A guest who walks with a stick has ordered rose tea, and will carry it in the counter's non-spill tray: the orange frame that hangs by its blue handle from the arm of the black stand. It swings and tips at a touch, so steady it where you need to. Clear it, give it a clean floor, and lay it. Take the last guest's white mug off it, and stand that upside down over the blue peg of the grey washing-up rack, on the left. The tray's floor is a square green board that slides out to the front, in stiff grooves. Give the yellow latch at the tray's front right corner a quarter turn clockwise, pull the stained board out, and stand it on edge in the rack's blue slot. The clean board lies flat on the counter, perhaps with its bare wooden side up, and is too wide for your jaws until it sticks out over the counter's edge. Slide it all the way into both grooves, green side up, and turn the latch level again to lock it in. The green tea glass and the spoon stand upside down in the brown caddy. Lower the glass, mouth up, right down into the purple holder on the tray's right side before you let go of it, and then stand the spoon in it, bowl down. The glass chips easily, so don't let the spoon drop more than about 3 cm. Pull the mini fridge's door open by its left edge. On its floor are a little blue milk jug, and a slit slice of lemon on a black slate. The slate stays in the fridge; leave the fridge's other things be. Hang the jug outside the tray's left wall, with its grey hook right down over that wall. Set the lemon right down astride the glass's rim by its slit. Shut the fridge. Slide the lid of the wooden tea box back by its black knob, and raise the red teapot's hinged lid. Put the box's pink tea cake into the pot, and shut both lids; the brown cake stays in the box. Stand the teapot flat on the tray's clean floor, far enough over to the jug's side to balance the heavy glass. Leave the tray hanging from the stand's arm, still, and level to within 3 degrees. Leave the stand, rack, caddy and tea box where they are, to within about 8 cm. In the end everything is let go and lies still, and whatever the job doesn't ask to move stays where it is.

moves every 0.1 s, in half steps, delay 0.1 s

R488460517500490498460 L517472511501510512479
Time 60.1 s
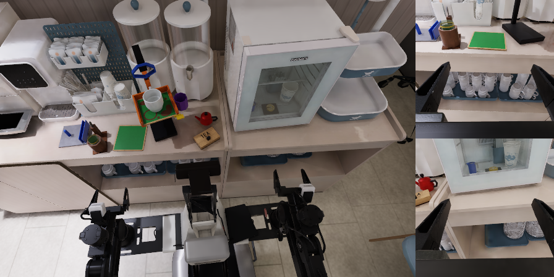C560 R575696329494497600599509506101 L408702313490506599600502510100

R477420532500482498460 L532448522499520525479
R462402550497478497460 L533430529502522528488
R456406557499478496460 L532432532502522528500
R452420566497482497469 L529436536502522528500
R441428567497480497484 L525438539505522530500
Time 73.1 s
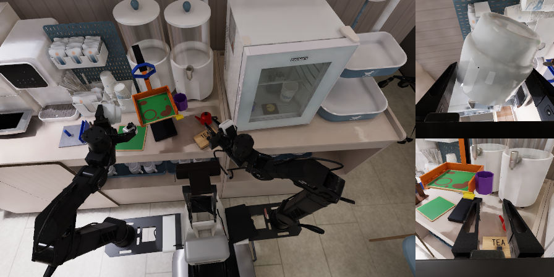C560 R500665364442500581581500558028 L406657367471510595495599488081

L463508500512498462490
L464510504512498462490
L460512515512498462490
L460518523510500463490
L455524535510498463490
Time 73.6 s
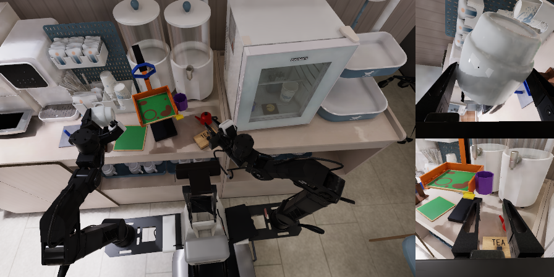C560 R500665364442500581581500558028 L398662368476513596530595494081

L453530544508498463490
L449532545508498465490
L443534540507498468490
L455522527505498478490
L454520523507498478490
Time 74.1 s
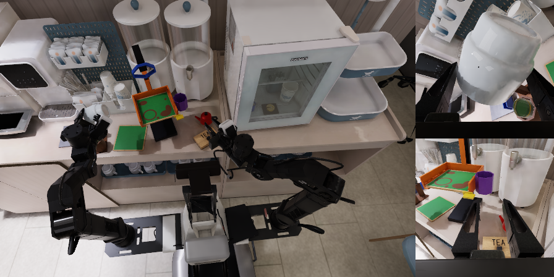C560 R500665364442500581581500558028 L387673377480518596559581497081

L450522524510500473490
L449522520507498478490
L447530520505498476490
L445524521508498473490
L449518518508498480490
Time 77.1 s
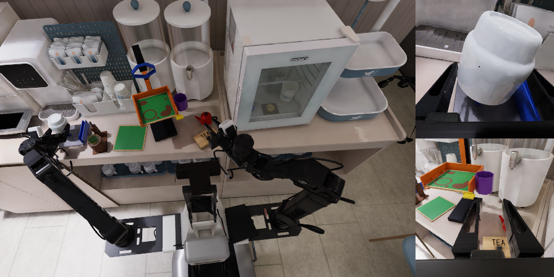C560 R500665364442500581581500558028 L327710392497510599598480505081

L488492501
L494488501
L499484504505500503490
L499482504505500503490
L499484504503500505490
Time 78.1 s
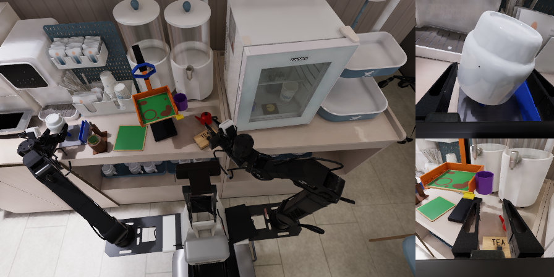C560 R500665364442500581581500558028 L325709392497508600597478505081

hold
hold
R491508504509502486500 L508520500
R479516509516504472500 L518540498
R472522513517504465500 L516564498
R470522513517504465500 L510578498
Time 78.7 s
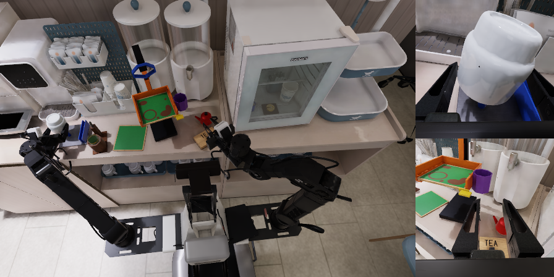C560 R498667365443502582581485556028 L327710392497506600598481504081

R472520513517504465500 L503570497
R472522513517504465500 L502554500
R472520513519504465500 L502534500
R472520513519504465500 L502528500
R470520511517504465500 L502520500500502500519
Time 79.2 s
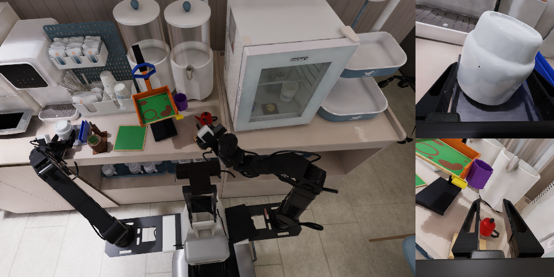C560 R491672369448505585573451548028 L327723392497507600598479505081

R472518511517504467500 L502514500500502498519
R472520511517504465500 L500510500500500498517
R472522513517504465500 L502516500
R472518513517504467500 L502502473489500496500
R474518512518504469500 L504490446482500494500
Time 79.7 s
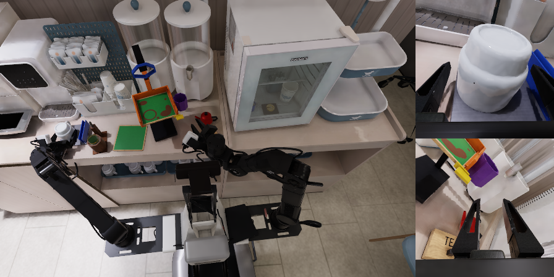C560 R485677372453507588555424535028 L327722392498506600598481504099

R481512506512502479500 L500478447485498495500
R481514506510502479500 L500476445485498497500
R481512508513504476500 L506484443483500496500
R481512506512504479500 L502486446484498493500
R479516507513502476500 L499490469493498495500
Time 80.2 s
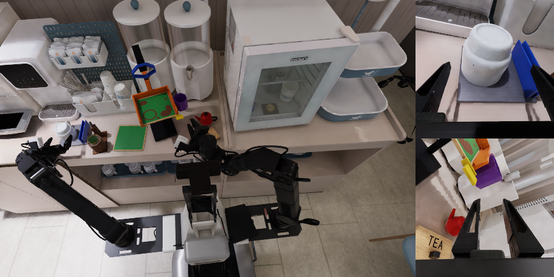C560 R481680374457506590538411524028 L328716380498518598598481506099

R476516510516504470500 L504506489
R483512508510502481500 L505518497
R483512506509502484500 L503518497
R485510507512502479500 L503516497
R481510506512502479500 L503516497
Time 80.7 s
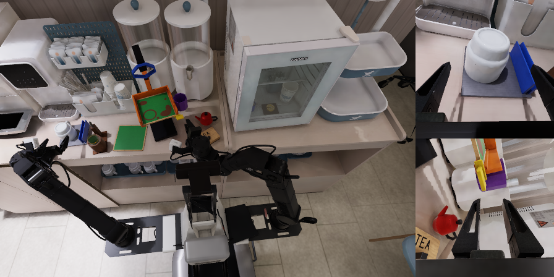C560 R477683376461505592519403513028 L327713377497519598598481507099

R488510503506502488500 L503512497
R490506502506502490500 L502508500
R489504505508502488500
R487508505507502486500
R487510505507502484500
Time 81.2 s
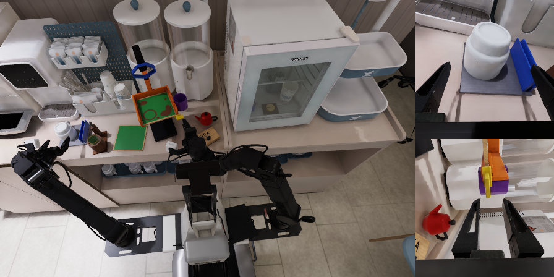C560 R474685378463503593506400506028 L328715377497520598598480507099

R488508503508502488500
R494502501505500495500
hold
hold
hold
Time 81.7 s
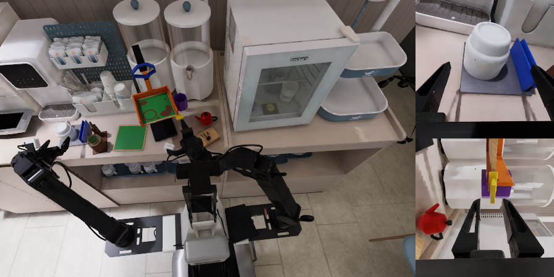C560 R472686378464503593499400502028 L328715377497520598598480507099

R495498513
R488498529
R487498540502502502500
R487500544
R492502527500500500473
R498500511500500500473
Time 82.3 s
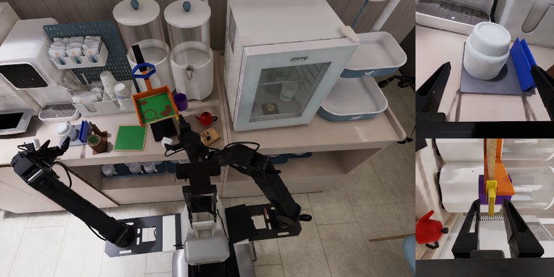C560 R470686385464501593500400501022 L328715377497520598598480507099

R500500502500500500485
R500500500500500500495
R500498500500500500495
R500500500500500500495
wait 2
R500500500486500536495
R500500500473500572495
R500500500470500583495
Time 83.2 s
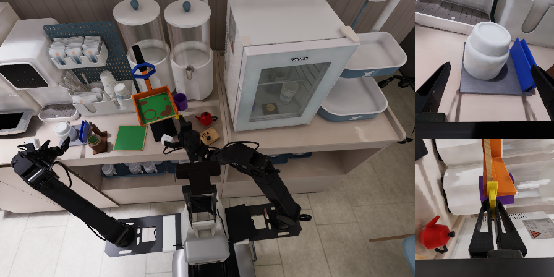C560 R470686386465501593518402508006 L328715377497520598598480507099

R500498500470500583495
R498498500468500583495
R498498498468500583495
R500500498468500583495
R500500500468502583495
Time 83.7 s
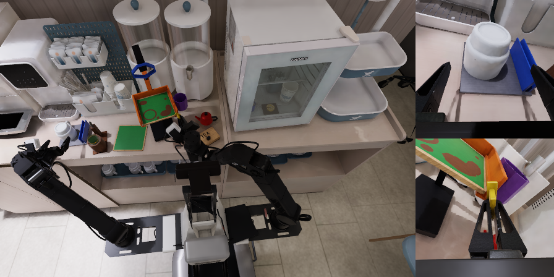C560 R470686386464502593580448531006 L328715377497520598598480507099

R500500500468502583495
R500500500469502581495
R500500500484500545517
R500498500495500513517
R502496500498500502514
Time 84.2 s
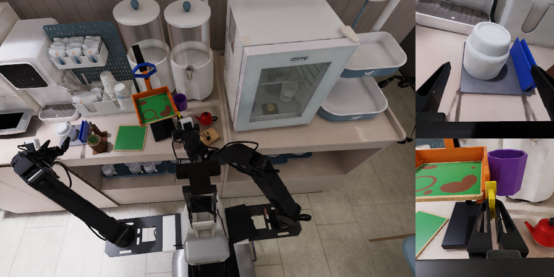C560 R469686386463502593593508537014 L328715377497520598598480507099

hold
hold
hold
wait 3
R504494472498502498500
R509488442493504497500
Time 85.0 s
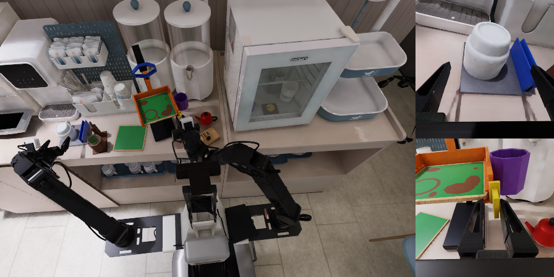C560 R470686385464502593593509536021 L328715377497520598598480507099

R504488446493500497500
R493470463486502491500
R491454477478510485500
R485446495476506483500
R485444514476502487500
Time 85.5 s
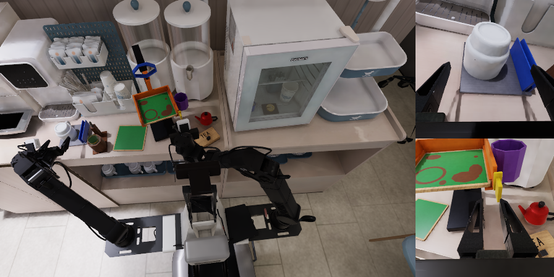C560 R470682376470519593595505530021 L328715377497520598598480507099

R498470527481498488500
R501486524490494492500
R504498518493494495500
R506500515493494495500
R504498509497496497500
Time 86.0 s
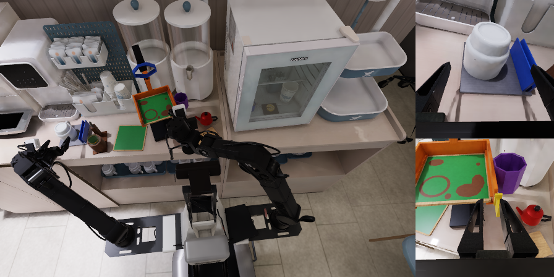C560 R469675380468532589594502533021 L328715377497520598598480507099

R504496509497496497500
R502498510495494495500
R503498512
R502498508
hold
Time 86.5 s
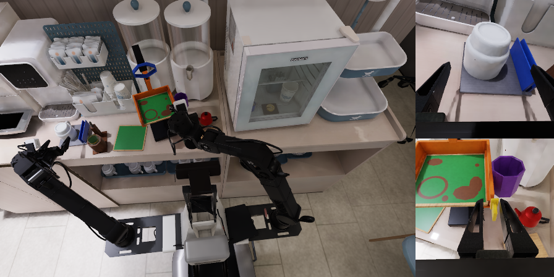C560 R470674382466535587593501536021 L328715377497520598598480507099

hold
R498504500
R498504500
R498504500
hold
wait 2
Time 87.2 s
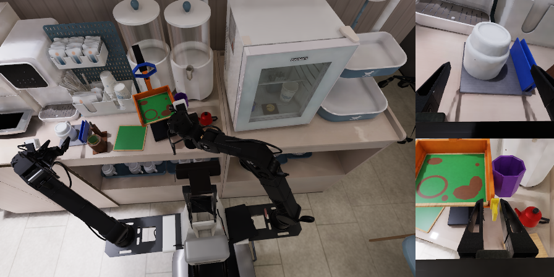C560 R470674382466535587593501536021 L328715377497520598598480507099

hold
R497504513 L525484492502500489460
R493508524498498500500 L550468485501500477460
R493510530 L562458482502502475460
R495510532498500498500 L563454479503502477460
R493508530 L564464475501502475472
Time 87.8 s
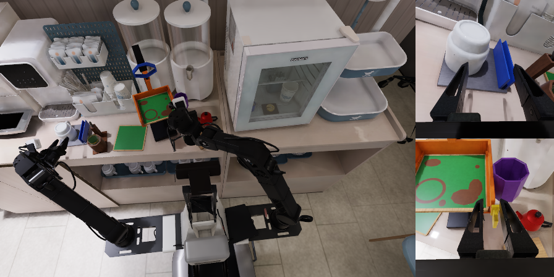C560 R468676386465536586593501537021 L336711374500520598593465507047

R492508528 L564466475501502475487
R495510522 L566468475501502475500
R495510515498500500500 L568470472500502473500
R497508513 L568472472501502475500
R497506513 L568476472501502475500
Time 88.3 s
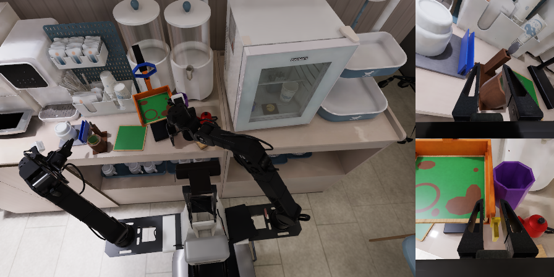C560 R467678391465537586593501537021 L351704368506520598582444506026

R497508513 L572480473498504474500
R495510513 L572482473498504474500
R496506509500500500479 L575480479497504476500
R499500504500500500479 L578484482497504476500
R500496502502500500490 L578482484497506476500
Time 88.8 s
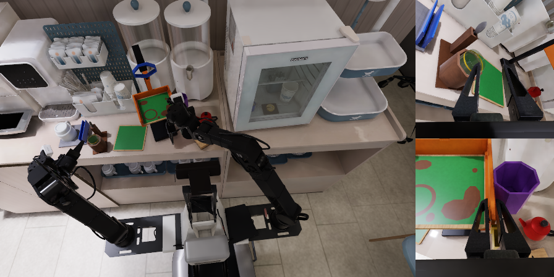C560 R466680393465538586593501537008 L368699363513519597567426506026

R500496500502500500495 L551490488499504486500
R500498500500500502495 L552490494497504488500
R500496500500500502495 L565492497496504482500
L581486496496508481500
L556490495497506488500
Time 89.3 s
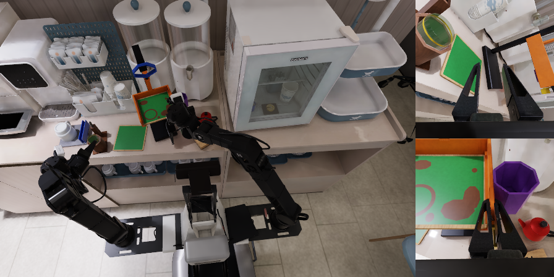C560 R466680394465538586593500537006 L383697361520520596554416506026

L555490500497506488500
L565492506494506485500
L581490506494510485500
L558492503498508490500
L558492503498508490500
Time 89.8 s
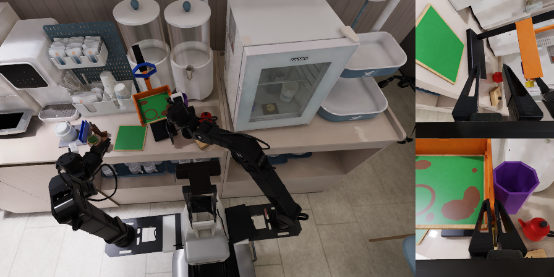C560 R466680394465538586593500537006 L398695362528521594543410507026

L565492506495508489500
L579486506497512488500
L556490504498508492500
L556488502498508492500
L566486501497506488500
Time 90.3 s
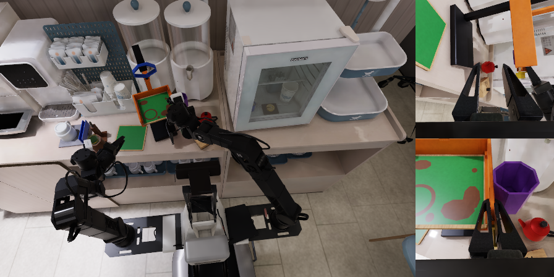C560 R466680394465538586593500537006 L413694364535521591535407508026

L580482500499508488500
L557486499500508492500
L558486501500506492500
L563482508501502487500
L580478508503506485500
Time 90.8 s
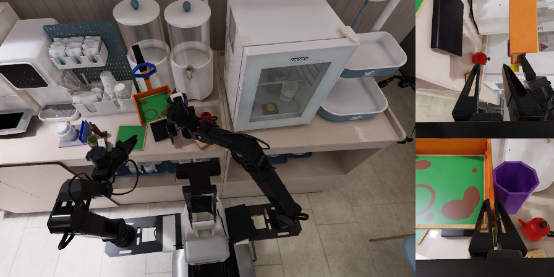C560 R466680394465538586593500537006 L427692364540521589526404512026

L557482507502504491500
L553486517504500491500
L556480530507492486500
L563484533507494484500
L552486523506496488500
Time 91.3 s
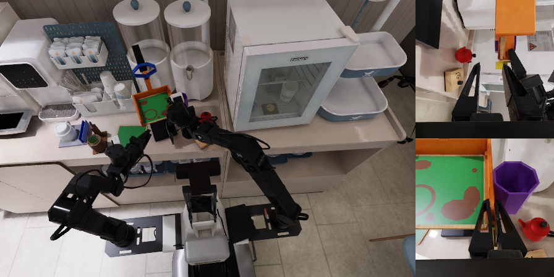C560 R466680394465538586593500537006 L441688368539514591515402509026

L541490519506496490500
L537490516506494488500
L532494513504494489500
L529494510505496493500
L523492509505498493500
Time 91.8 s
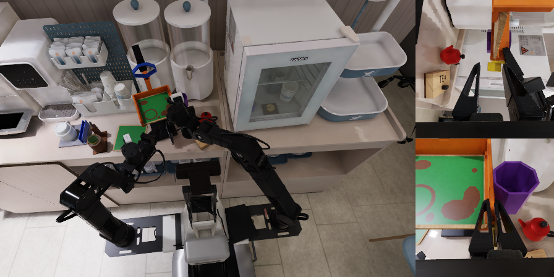C560 R466680394465538586593500537006 L450687372534508594506400506026

L516494507503498495500
L512494506503498495500
L514492507503498495500
L516494507503496495500
L512494506503498495500
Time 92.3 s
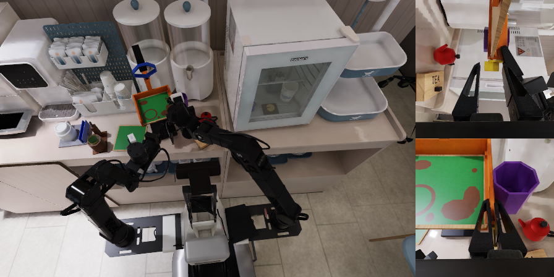C560 R466680394465538586593500537006 L453687374532505594502400505026

L509496504
L505496505502498498500
L505494503
L504494501
L500494502
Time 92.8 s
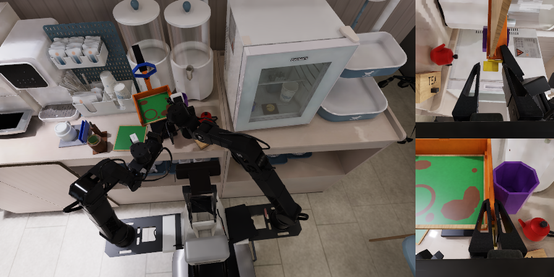C560 R466680394465538586593500537006 L455686374531504595501400504026

L500496502
L500494500
L500498500
hold
L491498516
L484498530
L479500542502500500500
L479502542
L477502542
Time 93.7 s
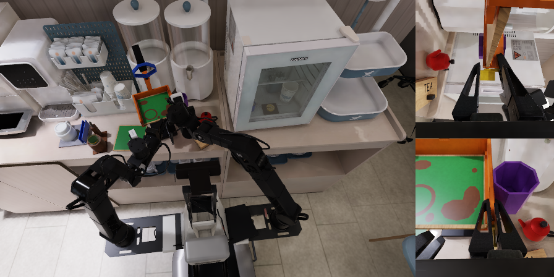C560 R466680394465538586593500537006 L453685380532502595499400503026

L476500540502498502500
L485502526502498502474
L494504512500500500474
L498500502500500500487
L500500500500500502495
